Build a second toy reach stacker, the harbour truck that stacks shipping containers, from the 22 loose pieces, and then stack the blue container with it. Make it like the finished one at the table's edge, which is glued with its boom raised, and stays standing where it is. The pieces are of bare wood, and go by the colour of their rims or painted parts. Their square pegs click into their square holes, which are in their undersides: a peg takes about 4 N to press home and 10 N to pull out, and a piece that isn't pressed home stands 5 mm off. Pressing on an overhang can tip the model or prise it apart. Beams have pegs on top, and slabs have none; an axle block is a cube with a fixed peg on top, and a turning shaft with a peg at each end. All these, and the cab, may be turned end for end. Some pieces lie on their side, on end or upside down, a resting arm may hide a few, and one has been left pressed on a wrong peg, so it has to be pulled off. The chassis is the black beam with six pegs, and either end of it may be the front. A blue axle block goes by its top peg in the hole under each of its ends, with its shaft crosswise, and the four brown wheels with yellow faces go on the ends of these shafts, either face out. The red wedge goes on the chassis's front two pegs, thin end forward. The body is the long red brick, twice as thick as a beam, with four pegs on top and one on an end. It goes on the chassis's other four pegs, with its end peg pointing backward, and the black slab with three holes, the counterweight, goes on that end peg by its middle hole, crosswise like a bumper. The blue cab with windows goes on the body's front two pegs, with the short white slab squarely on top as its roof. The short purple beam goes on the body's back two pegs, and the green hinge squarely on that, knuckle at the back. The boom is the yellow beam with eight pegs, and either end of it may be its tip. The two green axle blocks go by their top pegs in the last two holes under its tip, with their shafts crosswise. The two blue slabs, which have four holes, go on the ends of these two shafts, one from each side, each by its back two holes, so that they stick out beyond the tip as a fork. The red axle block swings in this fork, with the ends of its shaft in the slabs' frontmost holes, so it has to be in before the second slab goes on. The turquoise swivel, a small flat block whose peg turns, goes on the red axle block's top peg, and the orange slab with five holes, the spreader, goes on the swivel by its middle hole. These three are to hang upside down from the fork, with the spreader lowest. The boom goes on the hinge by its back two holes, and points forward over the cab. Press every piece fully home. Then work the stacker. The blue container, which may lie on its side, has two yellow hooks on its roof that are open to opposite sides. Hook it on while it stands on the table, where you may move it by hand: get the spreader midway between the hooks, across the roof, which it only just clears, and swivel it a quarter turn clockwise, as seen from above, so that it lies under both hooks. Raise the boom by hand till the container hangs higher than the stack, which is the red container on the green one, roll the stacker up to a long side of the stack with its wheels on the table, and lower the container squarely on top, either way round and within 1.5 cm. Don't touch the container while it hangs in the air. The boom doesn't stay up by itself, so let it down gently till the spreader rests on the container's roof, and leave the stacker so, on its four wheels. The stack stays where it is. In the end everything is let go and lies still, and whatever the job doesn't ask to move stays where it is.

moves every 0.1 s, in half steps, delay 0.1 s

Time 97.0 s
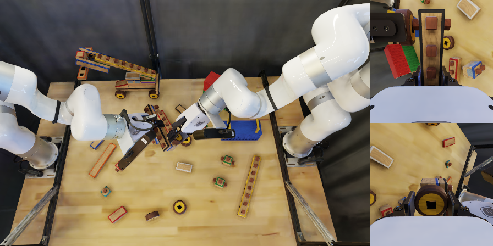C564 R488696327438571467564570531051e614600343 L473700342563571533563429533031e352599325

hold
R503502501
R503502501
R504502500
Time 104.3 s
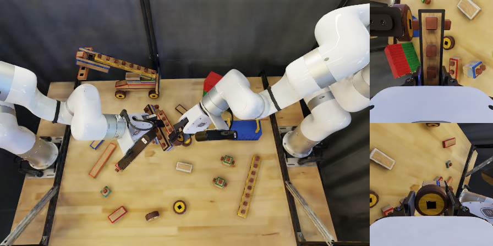C564 R489695326438572468565570531051e616600343 L473700342563571533563429533031e351599325

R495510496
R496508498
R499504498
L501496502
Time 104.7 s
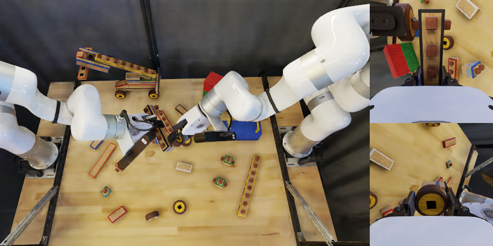C564 R488696326438572468565570531051e614600343 L473701342562571533563430533031e352599325

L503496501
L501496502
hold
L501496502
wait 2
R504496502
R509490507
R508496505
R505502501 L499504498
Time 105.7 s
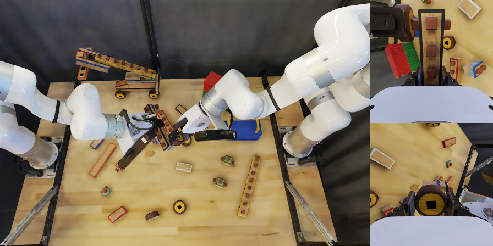C564 R489695327438572468565569531051e615600343 L474700342563570533562429533031e351599325

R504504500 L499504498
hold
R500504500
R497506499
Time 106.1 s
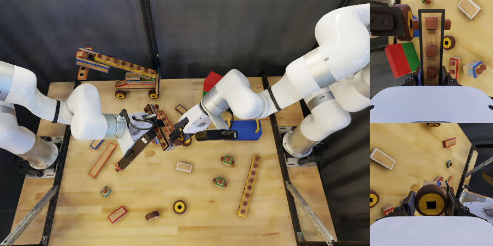C564 R489695327438572468565569531051e616600343 L473700342563571533563429533031e351599325

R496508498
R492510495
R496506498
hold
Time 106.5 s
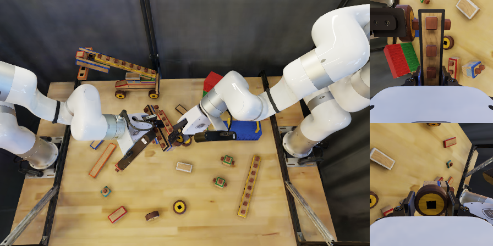C564 R488697326438572468565570531051e614600343 L473701342562571533563430533031e351599325

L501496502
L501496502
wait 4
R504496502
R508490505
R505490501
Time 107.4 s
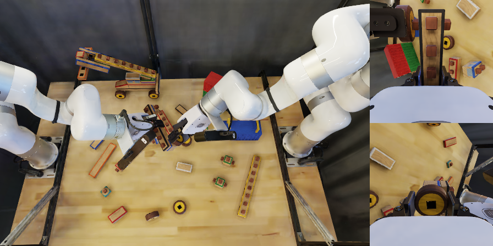C564 R489696327438572468565569531051e615600343 L473700342563571533563429533031e351599325

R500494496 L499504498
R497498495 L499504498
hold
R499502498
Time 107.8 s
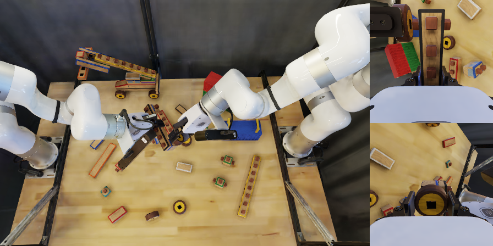C564 R489695326438572468565569531051e616600343 L473700342563571533562429533031e351599325

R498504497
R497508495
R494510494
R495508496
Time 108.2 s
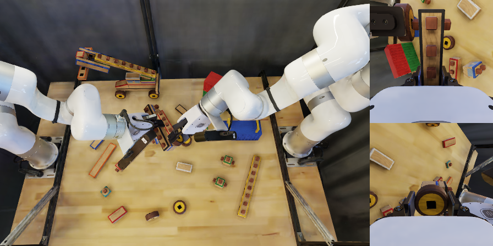C564 R488695326438572468565569531051e615600343 L473700342563571533563429533031e351599325

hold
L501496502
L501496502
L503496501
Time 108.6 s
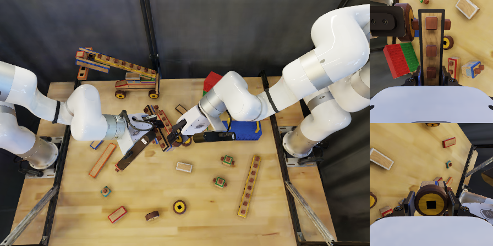C564 R488696326438572468565570531051e614600343 L473701342562571533563430532031e352599325

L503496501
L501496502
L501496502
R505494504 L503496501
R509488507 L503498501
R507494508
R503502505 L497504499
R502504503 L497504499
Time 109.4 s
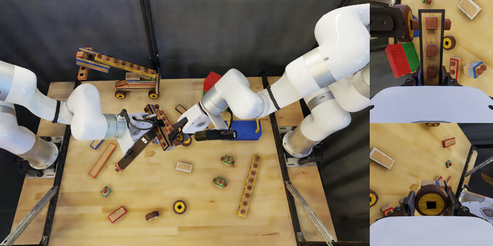C564 R489695327438572468565569531051e616600343 L474700342563570533562429533031e351599325

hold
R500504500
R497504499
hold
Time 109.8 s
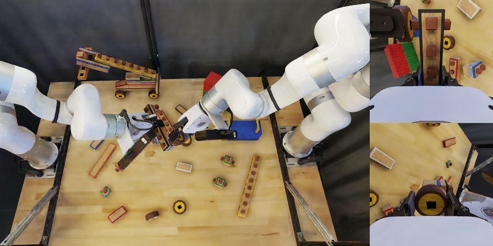C564 R489695327438572468565569531051e616600343 L473700342563571533563429533031e351599325

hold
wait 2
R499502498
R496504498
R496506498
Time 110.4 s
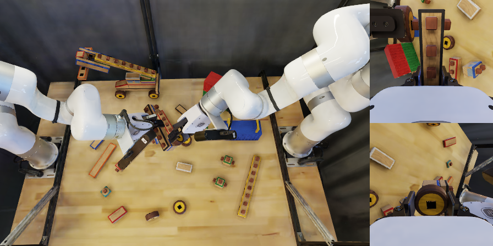C564 R488696327438572468565569531051e615600343 L473700342563571533563429533031e351599325

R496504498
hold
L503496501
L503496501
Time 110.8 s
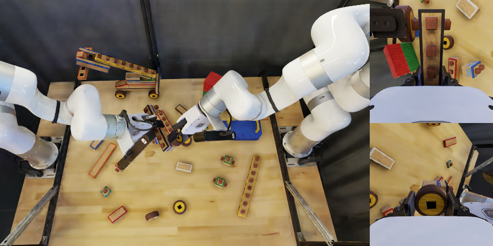C564 R488696326438572468565569531051e614600343 L473701342562571533563429533031e352599325

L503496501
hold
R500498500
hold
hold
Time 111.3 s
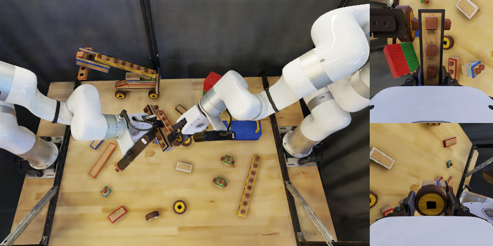C564 R488696326438572468565569531051e614600343 L473701342562571533563429532031e352599325

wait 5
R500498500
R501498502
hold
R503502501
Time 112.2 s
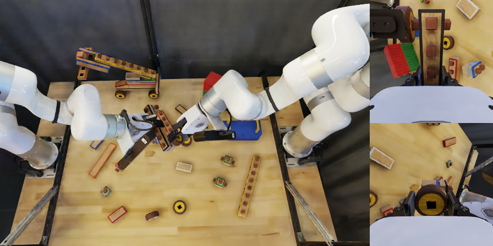C564 R488696326438572468565569531051e614600343 L473700342562571533563429533031e352599325

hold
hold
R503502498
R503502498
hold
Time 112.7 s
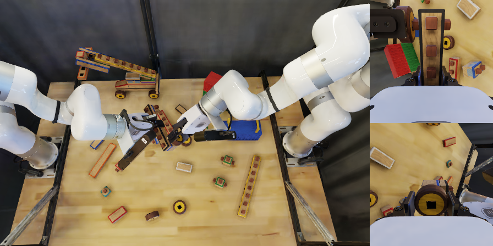C564 R488696327438572468565569531051e614600343 L473700342563571533563429533031e352599325

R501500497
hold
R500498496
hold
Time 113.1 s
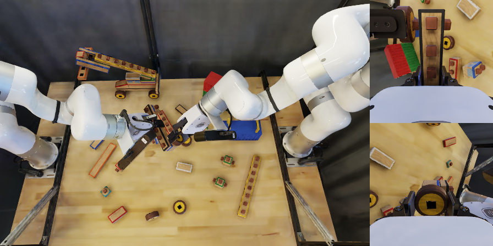C564 R488696326438572468565569531051e614600343 L473700342563571533563429533031e351599325

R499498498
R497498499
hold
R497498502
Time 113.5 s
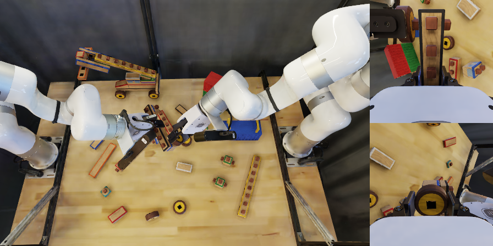C564 R488696326438572468565569531051e614600343 L473700342563571533563429532031e351599325

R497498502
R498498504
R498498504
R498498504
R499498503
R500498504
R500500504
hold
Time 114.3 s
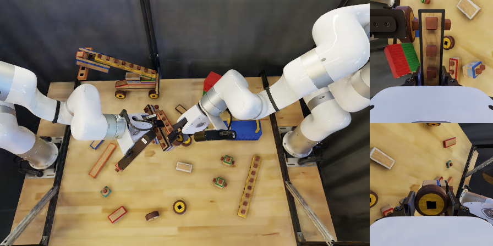C564 R488696327438572468565569531051e614600343 L473700342563571533563429533031e351599325

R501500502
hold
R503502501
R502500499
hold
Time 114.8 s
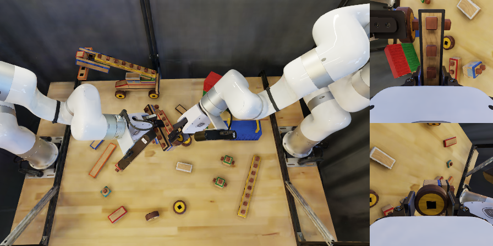C564 R489696327438572468565569531051e615600343 L473700342563571533563429533031e351599325

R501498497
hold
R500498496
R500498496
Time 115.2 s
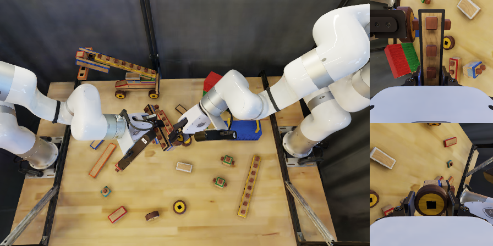C564 R489696327438572468565569531051e615600343 L473700342563571533563429533031e351599325

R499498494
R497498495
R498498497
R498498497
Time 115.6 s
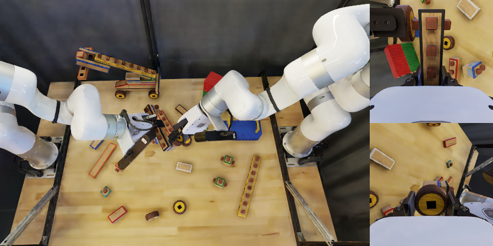C564 R489696326438572468565569531051e615600343 L473700342563571533563429533031e351599325

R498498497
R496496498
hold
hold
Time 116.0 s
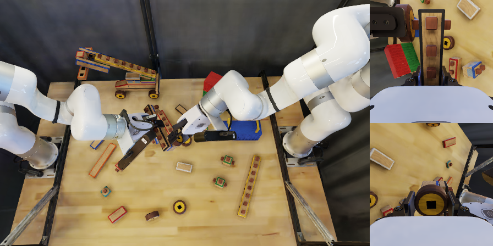C564 R488696326438572468565569531051e615600343 L473700342563571533563429533031e351599325

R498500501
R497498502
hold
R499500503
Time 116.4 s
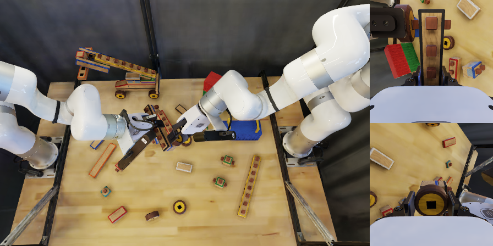C564 R488695326438572468565569531051e614600343 L473700342563571533563429533031e351599325

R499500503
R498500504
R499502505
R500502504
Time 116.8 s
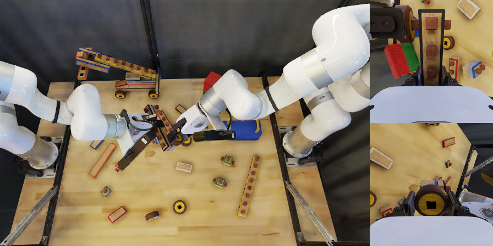C564 R488695326438572468565570531051e614600343 L473700342563571533563429533031e351599325

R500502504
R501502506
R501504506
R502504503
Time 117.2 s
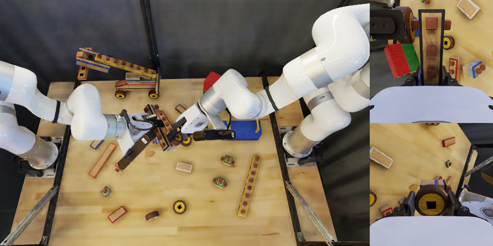C564 R488695327438572468565570531051e614600343 L473700342563571533563429533031e351599325

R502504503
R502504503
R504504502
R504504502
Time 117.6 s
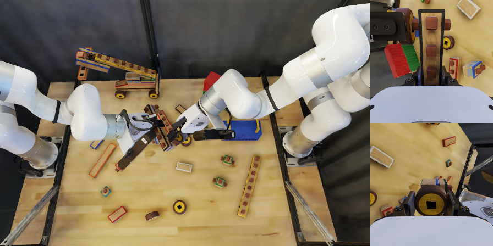C564 R488696327438572468565570531051e614600343 L473700342563571533563429533031e351599325

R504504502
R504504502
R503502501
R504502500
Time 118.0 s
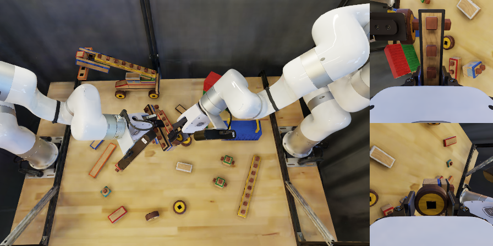C564 R488696327438572468565569531051e614600343 L473700342563571533563429533031e351599325

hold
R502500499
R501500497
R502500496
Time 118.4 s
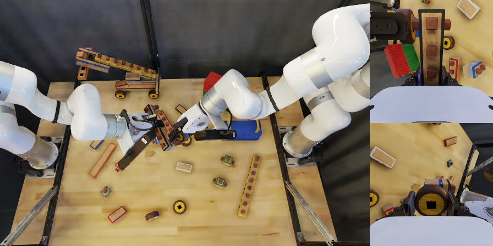C564 R489696327438572468565569531051e614600343 L473700342563571533563429533031e351599325

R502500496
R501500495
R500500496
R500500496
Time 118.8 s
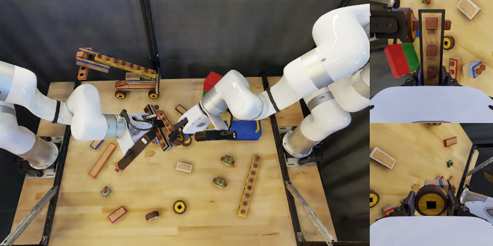C564 R489697327438572469565569531051e615600343 L473700342563571533563429533031e351599325

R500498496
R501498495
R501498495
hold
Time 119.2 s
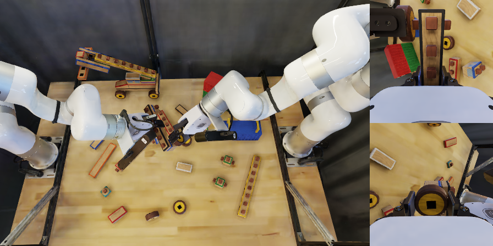C564 R489696326438572468565569531051e615600343 L473700342563571533563429533031e351599325

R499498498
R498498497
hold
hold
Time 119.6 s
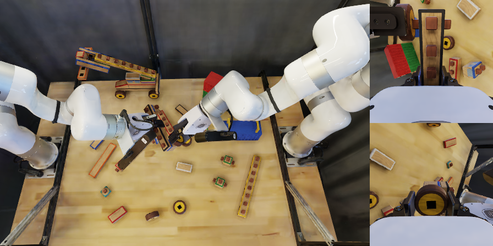C564 R489696326438572468565569531051e615600343 L473700342563571533563429533031e351599325

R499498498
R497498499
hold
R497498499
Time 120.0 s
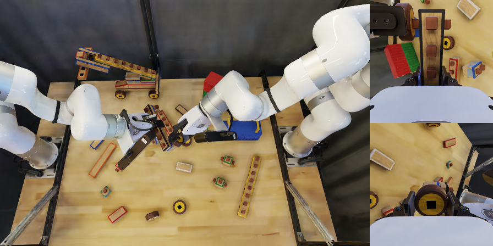C564 R489696326438572468565569531051e615600343 L473700342563571533563429533031e351599325

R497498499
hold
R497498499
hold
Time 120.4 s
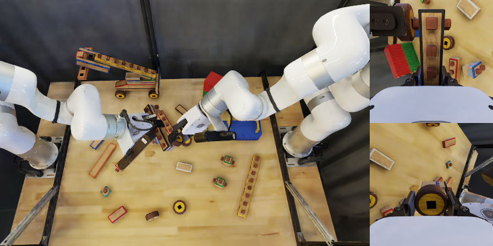C564 R488696326438572468565569531051e615600343 L473700342563571533563429533031e351599325

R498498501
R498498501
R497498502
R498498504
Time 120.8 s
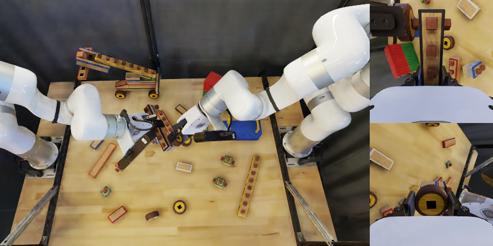C564 R488695326438572468565569531051e615600343 L473700342563571533563429533031e351599325

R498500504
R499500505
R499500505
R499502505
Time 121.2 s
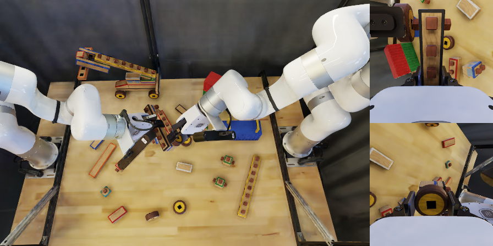C564 R488695326438572468565569531051e614600343 L473700342563571533563429533031e351599325

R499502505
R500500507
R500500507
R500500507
